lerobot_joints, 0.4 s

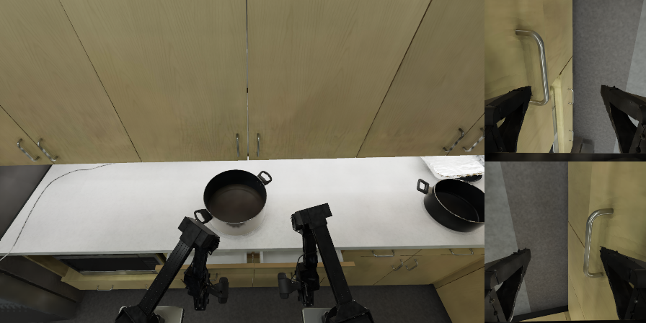R joints 16 63 52 5 -40 -80, 202 -255 -80, 23 -1 -97, 97 1 23, 75. L joints -40 62 48 -20 -37 71, 204 177 -82, 28 0 -96, -96 1 -28, 74. Camera -90 -21 1077, 67 1 -74, -1 -100 -3
{"right_j1.pos": 16.0, "right_j2.pos": 63.0, "right_j3.pos": 52.4, "right_j4.pos": 4.5, "right_j5.pos": -40.0, "right_j6.pos": -79.9, "right_grip.pos": 99, "left_j1.pos": -40.4, "left_j2.pos": 61.6, "left_j3.pos": 48.5, "left_j4.pos": -20.3, "left_j5.pos": -36.7, "left_j6.pos": 70.8, "left_grip.pos": 98}

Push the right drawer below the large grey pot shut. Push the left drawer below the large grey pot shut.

{"right_j1.pos": 15.9, "right_j2.pos": 63.5, "right_j3.pos": 51.6, "right_j4.pos": 0.8, "right_j5.pos": -31.4, "right_j6.pos": -77.1, "right_grip.pos": 100, "left_j1.pos": -41.4, "left_j2.pos": 63.2, "left_j3.pos": 48.0, "left_j4.pos": -15.3, "left_j5.pos": -32.4, "left_j6.pos": 65.3, "left_grip.pos": 99}
